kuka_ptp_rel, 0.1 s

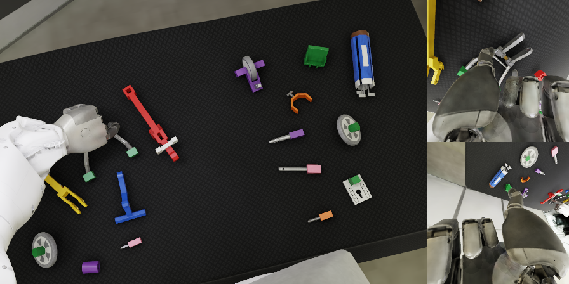R joints 7 -72 109 99 -118 41 1, 469 -486 312, 27 -1 -96, -91 33 -26, 94, tips -57 -45 198, -59 -158 197, -20 -77 100, 0 -78 94, 18 -84 82. L joints 94 -34 -50 54 -131 -42 21, 563 270 38, 43 12 -89, 31 -95 2, 71, tips -53 57 197, -52 141 198, -22 77 101, -3 78 96, 16 84 85. Camera 239 62 940, 25 -6 -97, -24 -97 0

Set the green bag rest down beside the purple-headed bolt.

L: PTP_REL {A1 2.06, A2 0.15, A3 -2.86, A4 1.83, A5 1.09, A6 -0.06, A7 -1.25}
L: GRIP(72.9)
